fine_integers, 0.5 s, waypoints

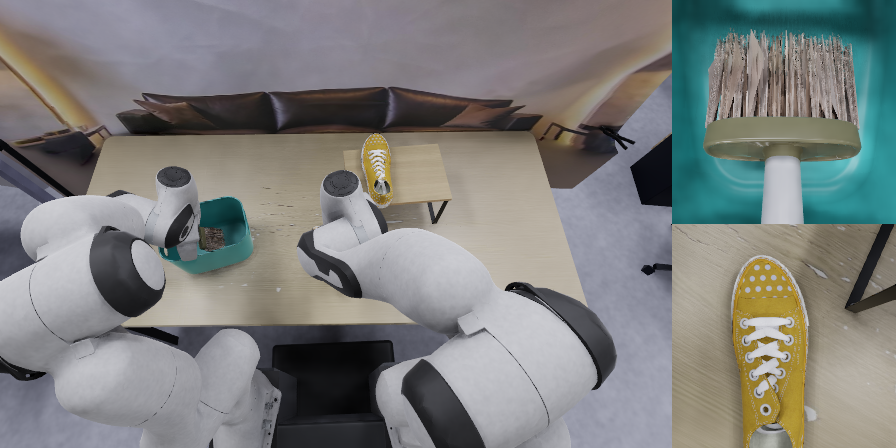R 359 -50 198, 1 -2 -100, 45 -89 2, 78. L 426 391 126, -6 25 -97, -97 -24 0, 17. Camera -14 -26 1065, 44 -1 -90, -4 -100 -1
35884,-5032,19844,30382,7237,77,7800,42559,39077,12574,-23311,18265,3095,1716

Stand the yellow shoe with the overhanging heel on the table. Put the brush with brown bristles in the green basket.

48212,-13496,30872,31389,1382,-32,7800,42575,39075,12581,-23308,18265,3092,0
